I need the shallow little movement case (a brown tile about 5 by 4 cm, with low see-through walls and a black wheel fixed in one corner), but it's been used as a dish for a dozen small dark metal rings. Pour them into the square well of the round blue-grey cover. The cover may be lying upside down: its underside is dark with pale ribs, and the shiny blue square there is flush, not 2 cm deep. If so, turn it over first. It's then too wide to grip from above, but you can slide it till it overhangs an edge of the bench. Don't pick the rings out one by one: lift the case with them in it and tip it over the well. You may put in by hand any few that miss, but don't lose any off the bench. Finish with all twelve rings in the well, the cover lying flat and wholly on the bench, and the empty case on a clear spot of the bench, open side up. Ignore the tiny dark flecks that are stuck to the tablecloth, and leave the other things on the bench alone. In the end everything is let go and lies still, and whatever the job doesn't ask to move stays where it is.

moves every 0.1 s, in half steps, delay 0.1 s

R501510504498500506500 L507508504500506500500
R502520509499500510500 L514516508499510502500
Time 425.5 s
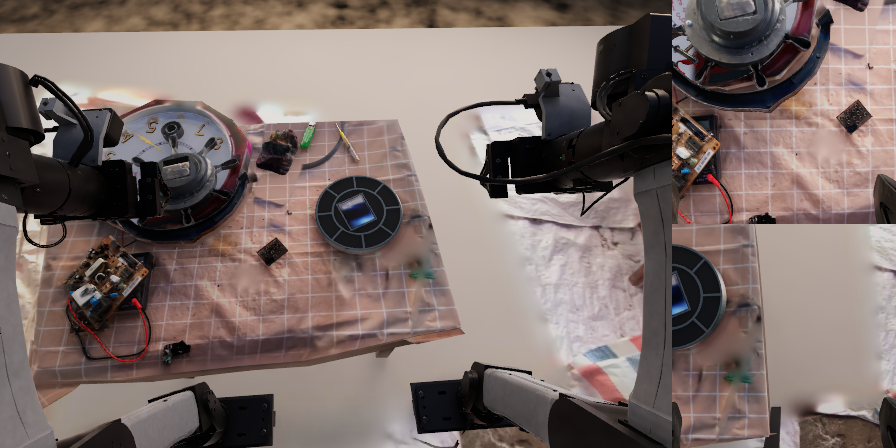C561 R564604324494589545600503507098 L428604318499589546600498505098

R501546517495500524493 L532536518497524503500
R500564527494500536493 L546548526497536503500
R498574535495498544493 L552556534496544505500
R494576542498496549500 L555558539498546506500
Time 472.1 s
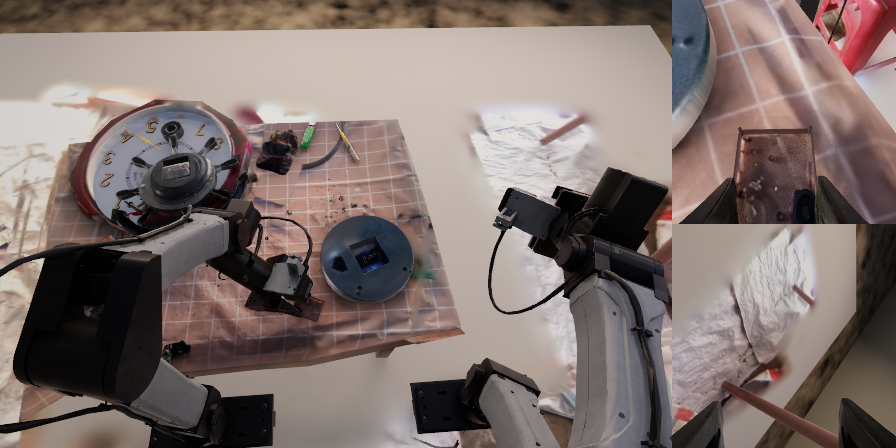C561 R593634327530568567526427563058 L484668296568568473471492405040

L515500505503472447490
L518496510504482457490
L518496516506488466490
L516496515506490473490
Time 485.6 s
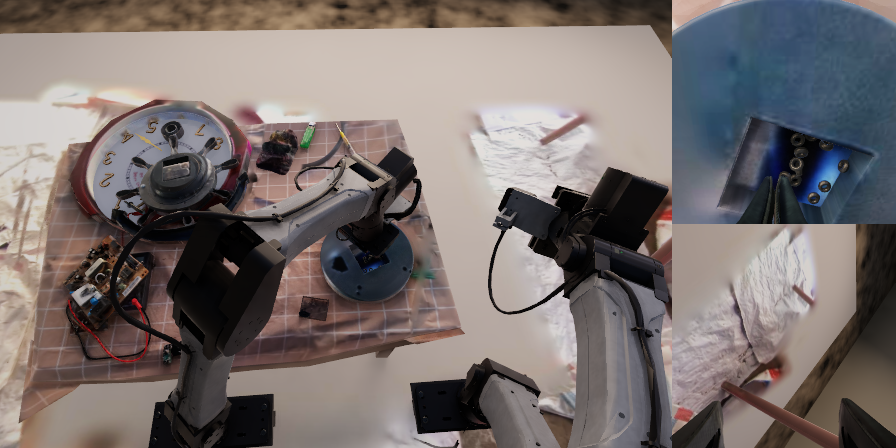C561 R593634327530568567526427563058 L515667327508600505571498430004

L496500505
L496500505
L494502505
L495502503
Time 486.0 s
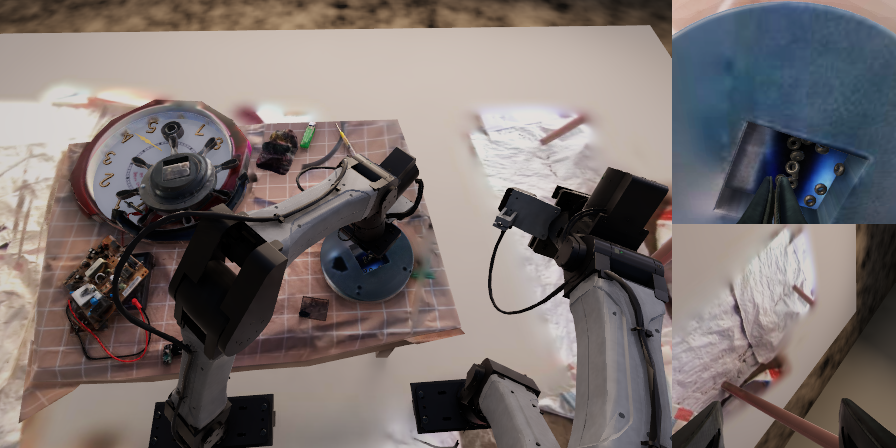C561 R593634327530568567526427563058 L516667327508600505572498430004

L495502503
L494502505
L494502505
L495502503
L495502503
L493502502
L493502502
L493502502
L493502502
L495502503
L495502503
L496502501
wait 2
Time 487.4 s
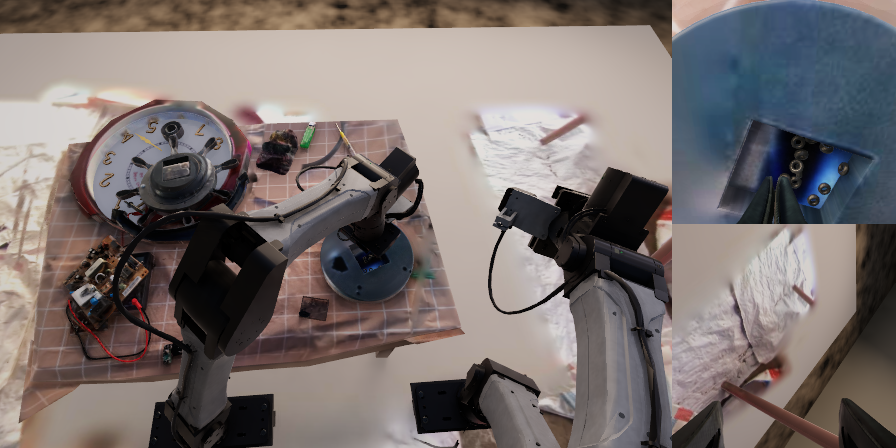C561 R593634327530568567526427563058 L515667327507600506572499431004

L498508501
L498514501
L498524501
L498534501
L496536499
L496532499
L498522499
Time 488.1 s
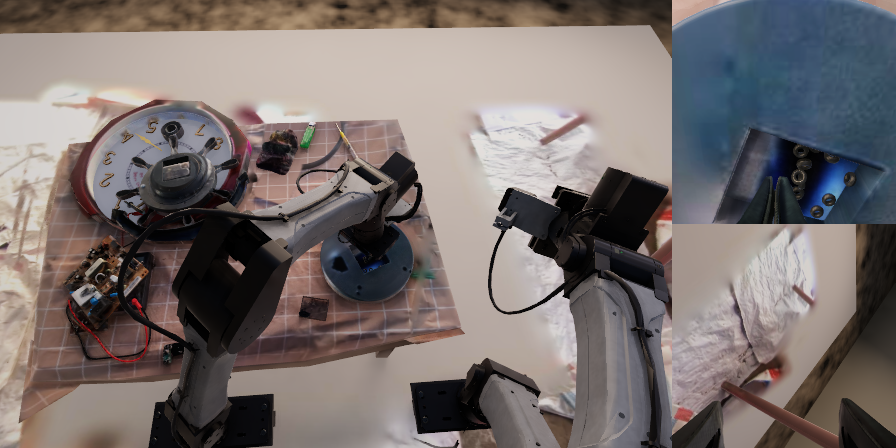C561 R593634327530568567526427563058 L515670327506600505572499431004

L498514499
L496512499500500500514
L495512496499500502510
L495512496499500502507
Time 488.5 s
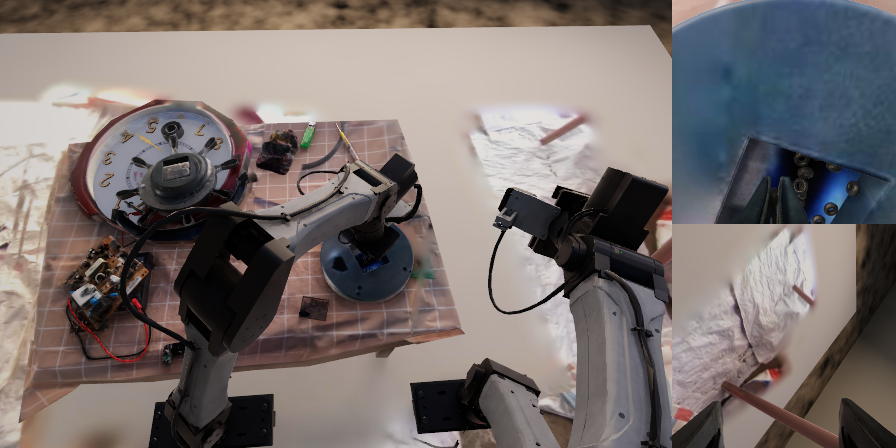C561 R593634327530568567526427563058 L515671328506600506572499431010

L495510496
L495510496
L495512496
L495510496
L495500496
L495490496
L493462496500500500507
L492434498502500499507
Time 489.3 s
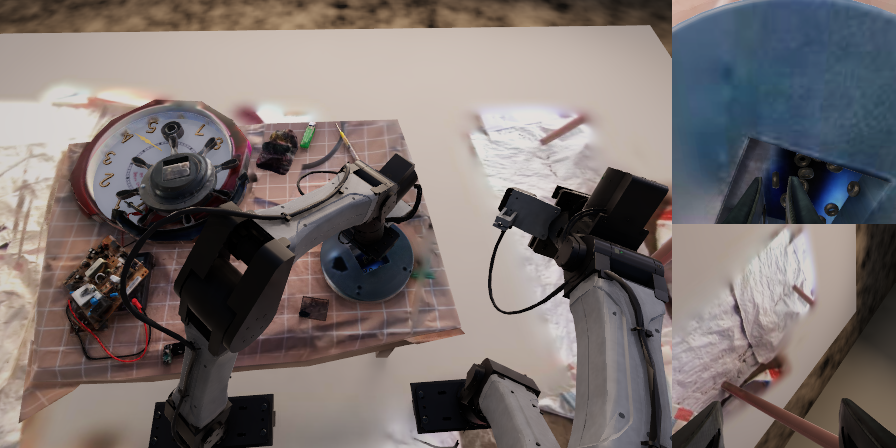C561 R593634327530568567526427563058 L515671328506600505572500431015

L480404496508496494522
L465382492514494487519
L439368482522490482525
L417370478525488478516
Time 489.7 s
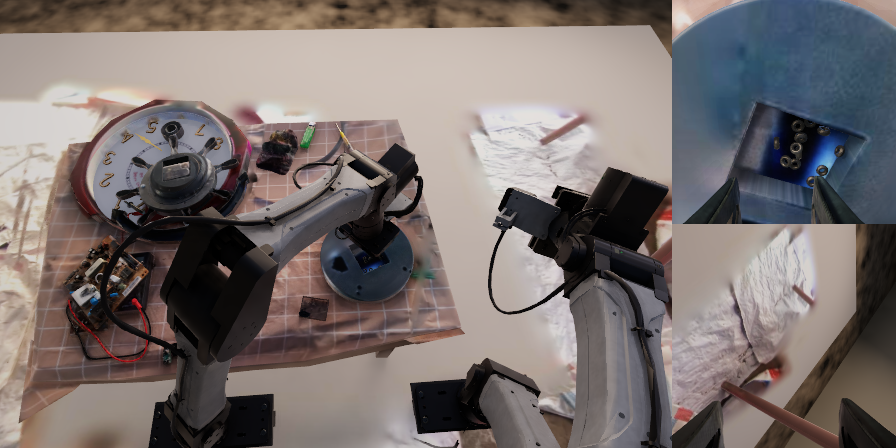C561 R593634327530568567526427563058 L513661326508599508572500431041

L399388476523486480523
L400402479522486482516
L402414477520490481518
L405420474520494483510
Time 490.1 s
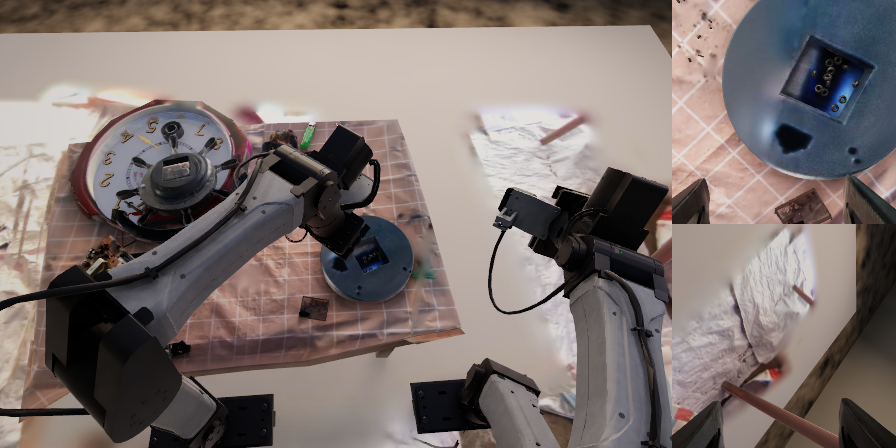C561 R593634327530568567526427563058 L499644323515597519578500437068

L426436476517498486505
L446450480512500489500
L475476484507504492500
L489494488502504494500
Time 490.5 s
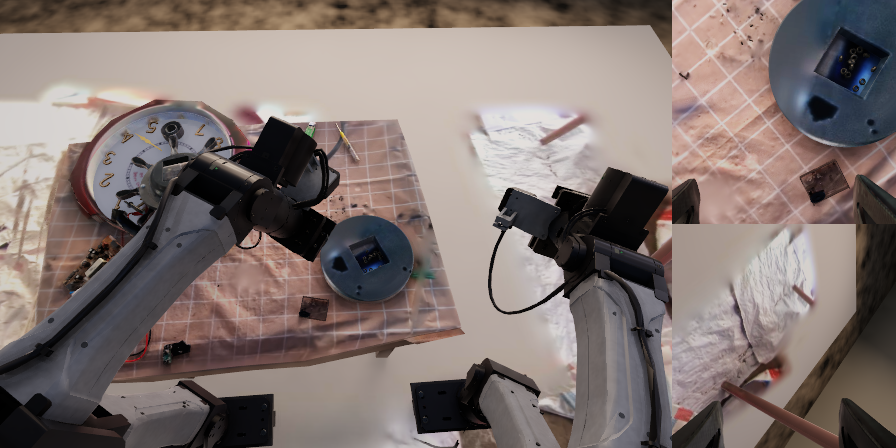C561 R593634327530568567526427563058 L486632320520593530581501442078

L497500491501504496500
L498496493503504497500
L499494496503504497500
L497494495503504497500
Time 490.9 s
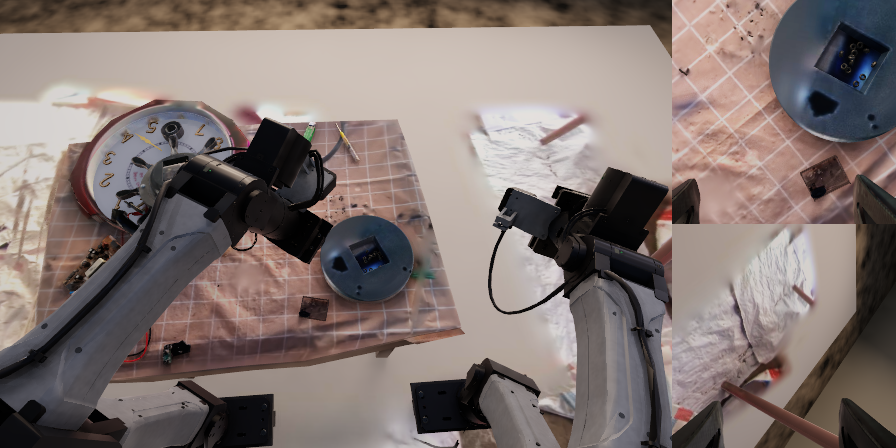C561 R593634327530568567526427563058 L485633319521593529581500441078

L497494495503504497500
L499494496504504495500
L499494496504502495500
L499494496504502495500
L499492498504502495500
L499492498504502495500
L499492498504502495500
L499492498504502495500
L499492498504502495500
L499492498
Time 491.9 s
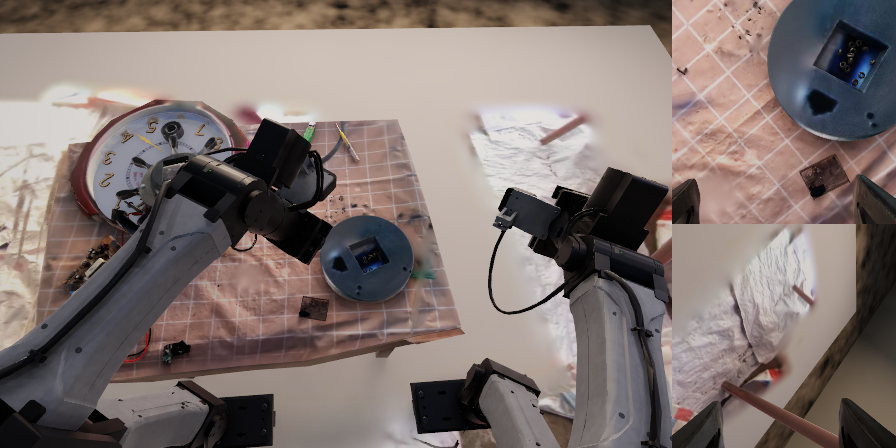C561 R593634327530568567526427563058 L485633319521593529581500441078

L500492500
L501494502
hold
hold
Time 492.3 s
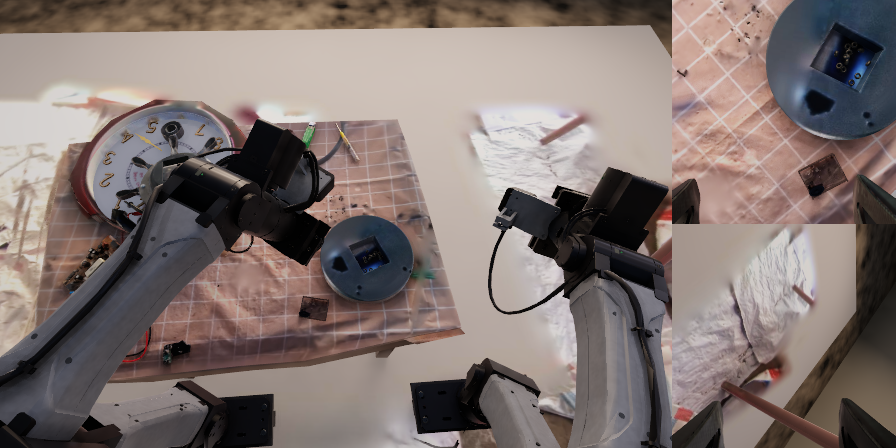C561 R593634327530568567526427563058 L485632318523593530580499440078

hold
hold
hold
hold
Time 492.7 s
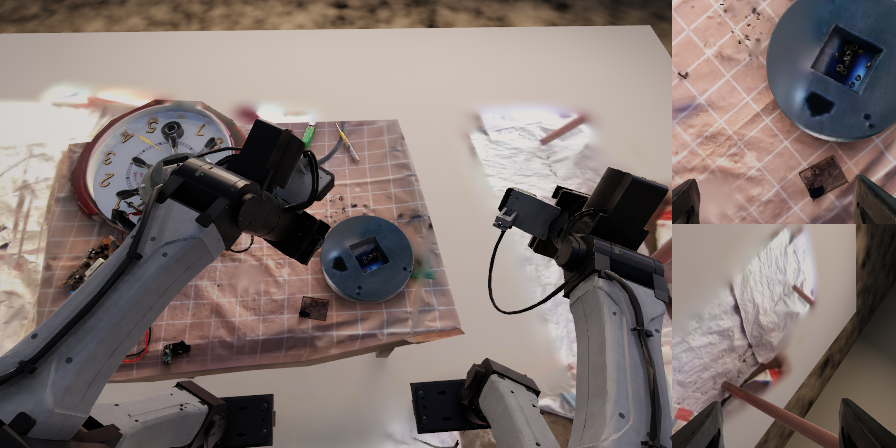C561 R593634327530568567526427563058 L485632319523592530580499440078

hold
hold
hold
hold
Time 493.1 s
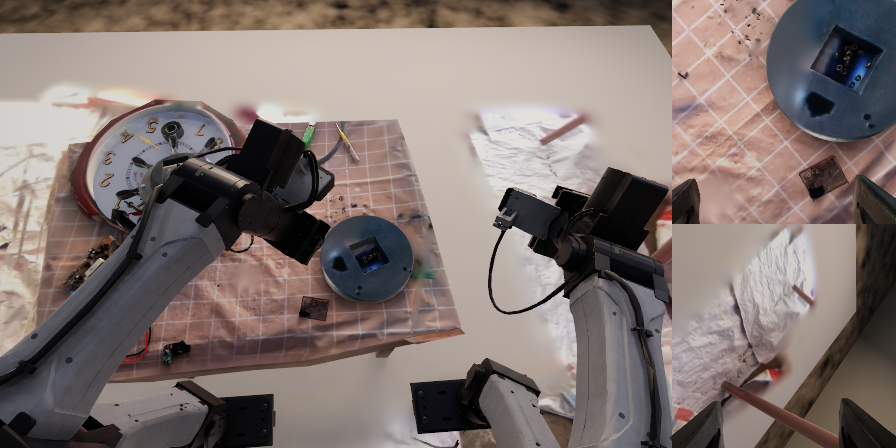C561 R593634327530568567526427563058 L485632319523592530580499440078

hold
hold
hold
hold
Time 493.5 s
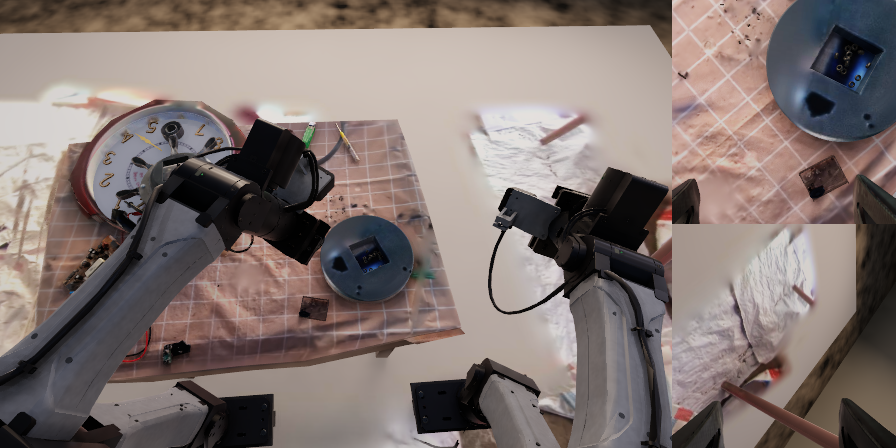C561 R593634327530568567526427563058 L485632319523592530580499440078

hold
hold
hold
hold
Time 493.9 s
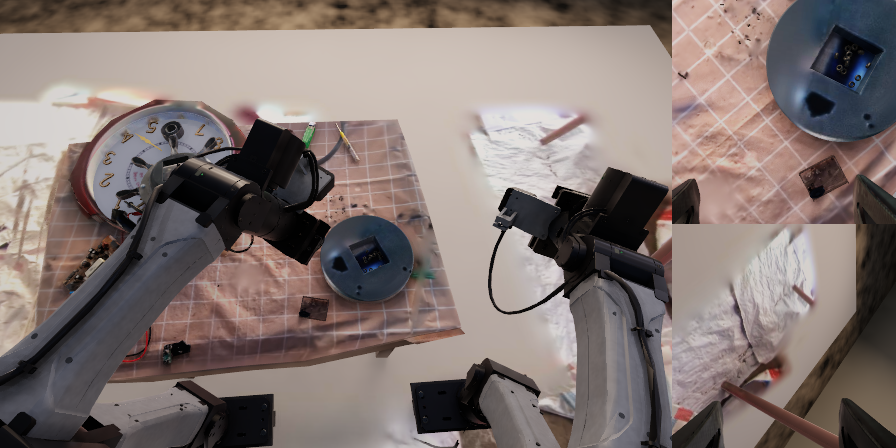C561 R593634327530568567526427563058 L485632319523592530580499440078

done
